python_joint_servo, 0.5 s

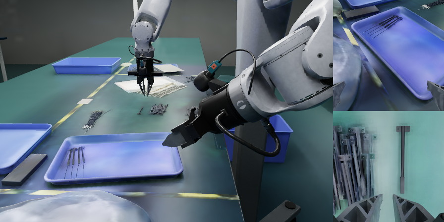R joints 24 -81 -68 -92 83 23 24, 400 -112 66, 1 0 -100, 100 -2 1, 10. L joints 29 28 18 -91 -73 -19 -47, 238 503 162, 69 -40 -61, -47 -88 4, 83. Camera 221 1009 398, 8 -94 -34, -100 -8 -1
right.servo_j([0.419, -1.419, -1.183, -1.613, 1.450, 0.402, 0.422])
right.gripper.move(0.010)
left.servo_j([0.498, 0.492, 0.307, -1.586, -1.270, -0.331, -0.828])
left.gripper.move(0.083)

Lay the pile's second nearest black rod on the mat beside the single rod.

right.servo_j([0.385, -1.312, -1.263, -1.853, 1.423, 0.367, 0.172])
right.gripper.move(0.009)
